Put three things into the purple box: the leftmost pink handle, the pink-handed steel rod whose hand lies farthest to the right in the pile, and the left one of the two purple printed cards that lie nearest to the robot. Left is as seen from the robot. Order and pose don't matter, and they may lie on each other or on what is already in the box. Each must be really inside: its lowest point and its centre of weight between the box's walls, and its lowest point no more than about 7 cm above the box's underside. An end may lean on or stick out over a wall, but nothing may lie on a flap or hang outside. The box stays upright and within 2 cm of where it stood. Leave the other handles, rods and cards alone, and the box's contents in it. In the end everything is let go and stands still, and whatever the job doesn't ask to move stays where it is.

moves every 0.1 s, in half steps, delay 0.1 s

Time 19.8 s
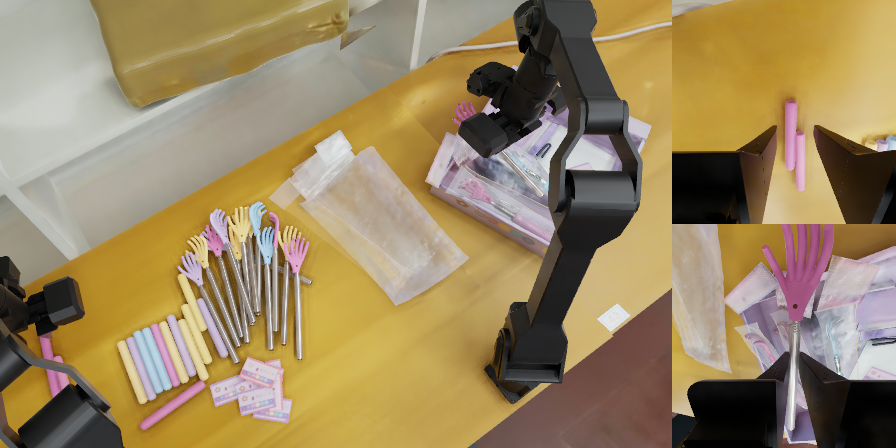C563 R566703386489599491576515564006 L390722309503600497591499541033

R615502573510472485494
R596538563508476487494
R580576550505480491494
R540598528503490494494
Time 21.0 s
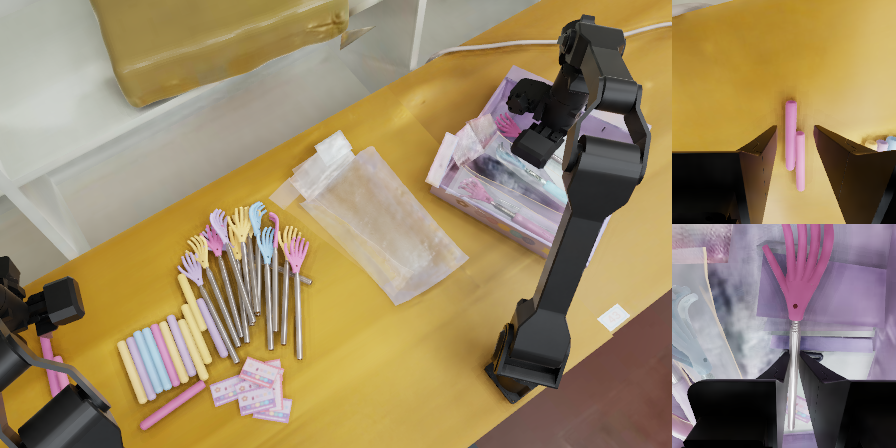C563 R590727401500600496562503579006 L390722309503600497591499541033

R500498500500500500518
R500500500500500500516
hold
hold
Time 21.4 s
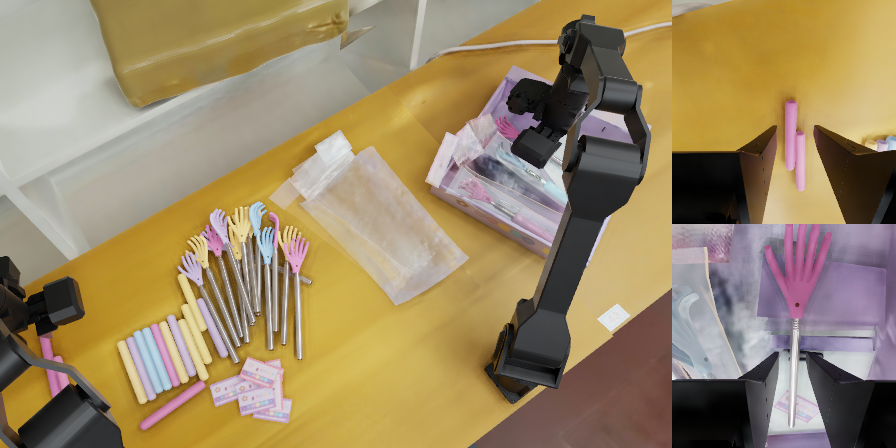C563 R590727401500600496562503579024 L390722309503600497591499541033

hold
hold
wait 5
R496478497 L498516500
R493458495 L496530501
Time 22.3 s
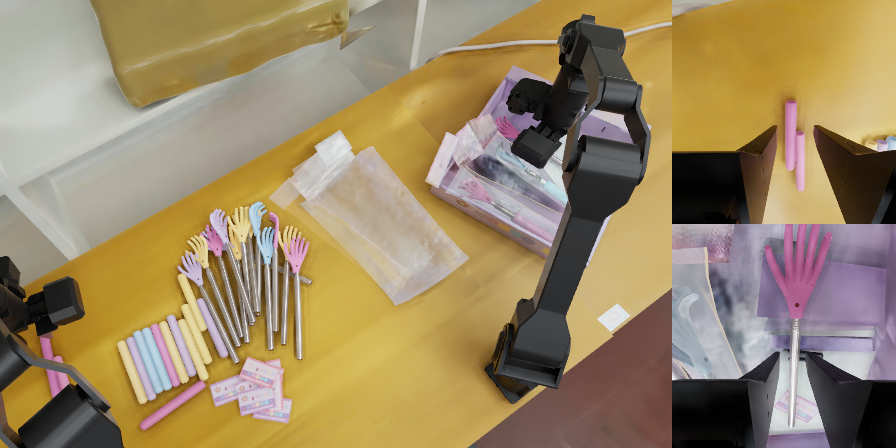C563 R590726401500600497562503579024 L390722309503600497591499541033

R470422481501498504500 L496534501
R450400466503498507500 L498532502
R423416448508496511500 L500526500
R403444433510494516500 L502524500
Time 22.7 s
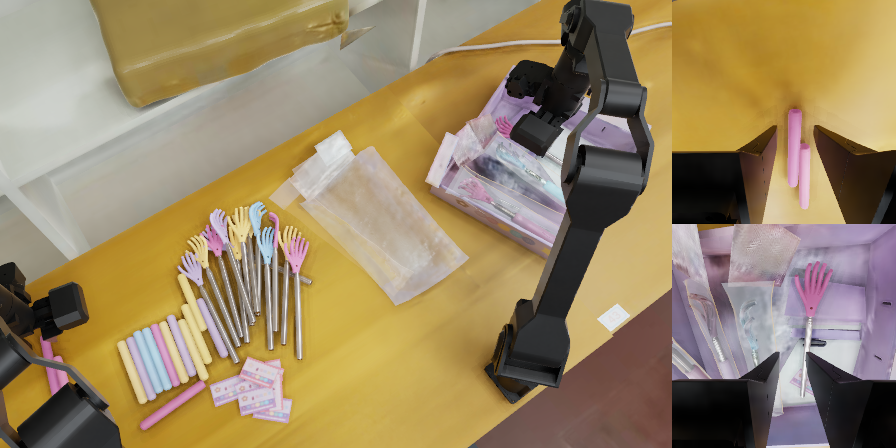C563 R583710396497600499560503580024 L389728309502600497591499541033

R390476425511492520500 L500514500500500498466
R386490423511492522500 L500504500500500498466
R384500420513492524505 L502500500500500500480
R384498422513492522505 L502500500500500500491
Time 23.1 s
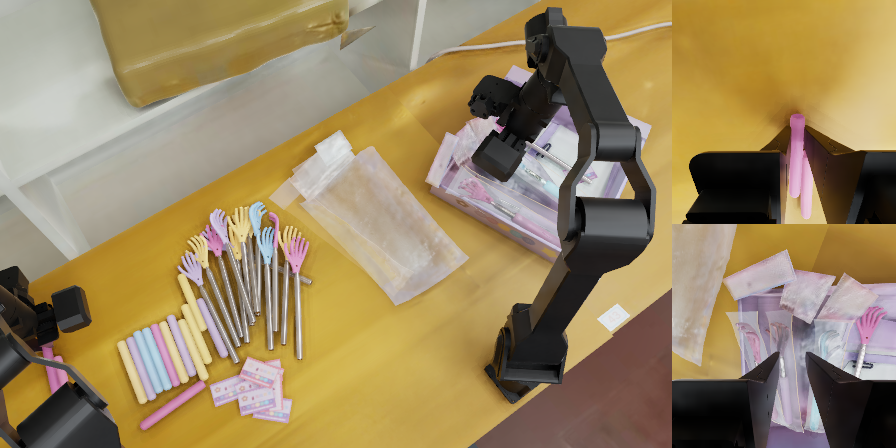C563 R561705382484598506556504583024 L389730309503600497591499542009

R386498421513492522505 L500500500500500500491
R386498421513492522500 L500500500500500500491
R386498423513492522500 L500476500
R386498421513492522500 L500452500
